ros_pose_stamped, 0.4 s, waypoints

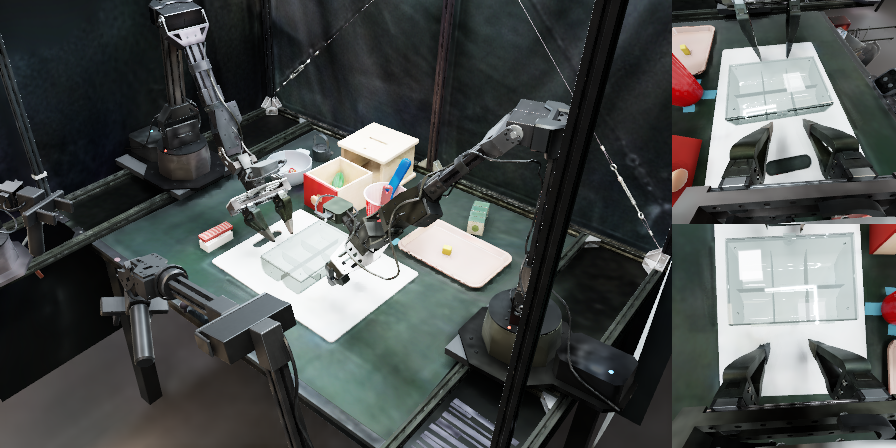R -63 -111 39, 0 53 -85, 100 -1 -1, 60. L -58 66 51, -13 -79 -60, -99 13 4, 47. Camera -838 -773 891, 61 54 -58, 66 -75 0
right_pose: {position: {x: -0.0631, y: -0.1115, z: 0.0386}, orientation: {x: -0.682, y: -0.676, z: -0.194, w: 0.199}}
right_gripper: {position: 0.0604}
left_pose: {position: {x: -0.0584, y: 0.0661, z: 0.0513}, orientation: {x: 0.595, y: -0.667, z: 0.282, w: 0.348}}
left_gripper: {position: 0.0466}

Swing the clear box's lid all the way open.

right_pose: {position: {x: -0.0591, y: -0.1107, z: 0.0292}, orientation: {x: -0.681, y: -0.677, z: -0.198, w: 0.197}}
left_pose: {position: {x: -0.0520, y: 0.0749, z: 0.0534}, orientation: {x: 0.563, y: -0.646, z: 0.338, w: 0.389}}
left_gripper: {position: 0.0459}
